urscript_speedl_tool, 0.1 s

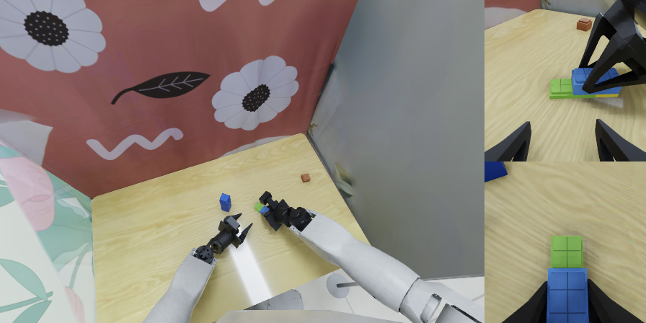R 93 935 292, -46 79 40, 66 0 75, 31. L 6 920 252, 67 30 68, 71 -1 -70, 55. Base. Head 0 61. Camera 962, 0 87 49, 100 0 0

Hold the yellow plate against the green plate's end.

speedl(in_tool([-0.003, 0.000, 0.010, 0.00, 0.00, 0.00]), a=5) # right
rq_move(196) # right
speedl(in_tool([0.000, 0.000, 0.000, 0.00, 0.00, 0.00]), a=5) # left
rq_move(97) # left
set_base([0.000, 0.000, 0.00])
set_head([0.00, 0.00])
